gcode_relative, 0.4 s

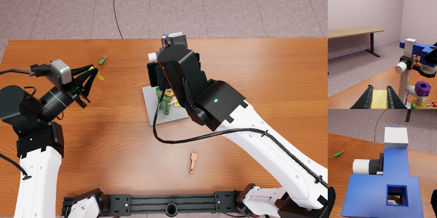R 387 10 340, 84 20 -51, 23 -97 0, 91. L 350 217 359, 75 -66 0, -66 -75 1, 14. Camera 58 35 795, 37 -1 -93, -2 -100 1

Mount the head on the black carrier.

T1 G91 G1 X-27.8 Y-7.7 Z19.4 A0.7 B0.0 C0.1 S90.9
T2 G91 G1 X0.0 Y0.0 Z0.0 A0.0 B0.0 C0.0 S0.0
